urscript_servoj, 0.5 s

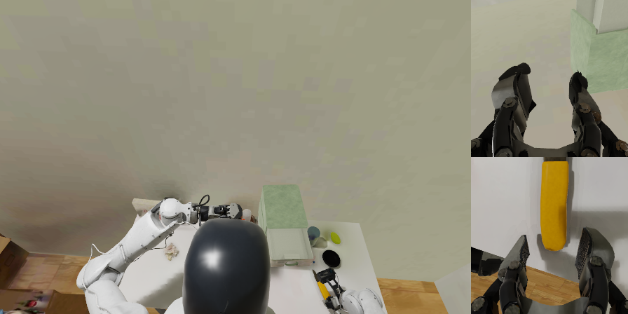R joints -149 -36 136 -125 -31 -16 60, 227 -433 30, 28 12 -95, 41 -91 0, 59. L joints 34 -48 -49 -111 124 -24 39, 395 -23 387, 9 -99 -13, 10 14 -99, 42. Camera -76 -33 1198, 69 4 -72, 6 -100 1
servoj([-2.5970, -0.6290, 2.3819, -2.1733, -0.5391, -0.2798, 1.0500]) # right
rq_move(130) # right
servoj([0.5954, -0.8323, -0.8529, -1.9321, 2.1712, -0.4188, 0.6747]) # left
rq_move(166) # left

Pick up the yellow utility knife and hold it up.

servoj([-2.5877, -0.6141, 2.3288, -2.1449, -0.5693, -0.2718, 1.0062]) # right
rq_move(131) # right
